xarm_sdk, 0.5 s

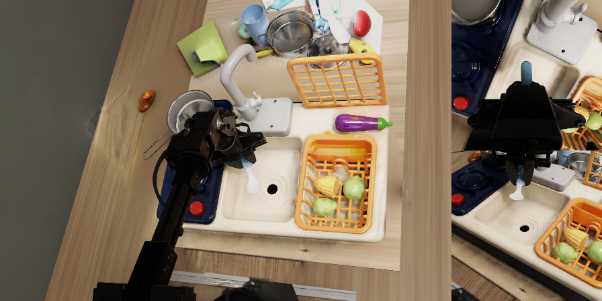R 262 30 52, 11 5 -99, 44 -90 0, 15. Camera 4 -250 700, 35 41 -84, 17 -91 -37
arm.set_servo_cartesian([261.9, 30.3, 51.9, -180.0, -6.9, 25.9])
arm.set_gripper_position(222)

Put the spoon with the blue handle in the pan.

arm.set_servo_cartesian([309.6, 122.2, 95.6, -180.1, 6.2, 27.9])
arm.set_gripper_position(0)
